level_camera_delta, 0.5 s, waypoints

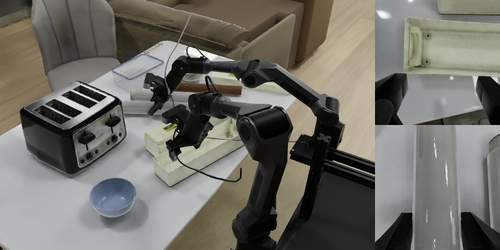R -134 913 1329, -52 85 3, 6 0 100, 43. L -8 814 961, -23 94 26, 76 0 65, 71. Camera 939, 0 60 80, 100 0 0

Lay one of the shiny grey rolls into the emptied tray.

R534417506500492507482 L501503499501500500499
